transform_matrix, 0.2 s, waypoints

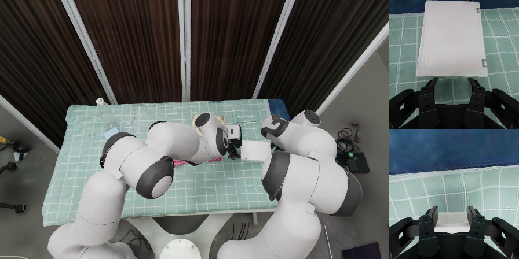R 515 -398 64, -1 19 -98, -100 -2 1, 45. L 509 -235 59, 1 -56 -83, -100 -2 1, 44. Camera -17 -49 1189, 49 2 -87, 8 -100 2
right matrix: 0.022 -1.000 -0.014 0.515 -0.982 -0.024 0.185 -0.398 -0.186 0.009 -0.983 0.064; gripper: 0.045
left matrix: 0.024 -1.000 0.006 0.509 -0.830 -0.023 -0.557 -0.235 0.557 0.009 -0.830 0.059; gripper: 0.044

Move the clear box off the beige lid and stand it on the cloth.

right matrix: 0.021 -1.000 -0.012 0.512 -0.980 -0.023 0.196 -0.395 -0.196 0.008 -0.981 0.053
left matrix: 0.026 -1.000 0.009 0.507 -0.826 -0.026 -0.564 -0.244 0.564 0.007 -0.826 0.050
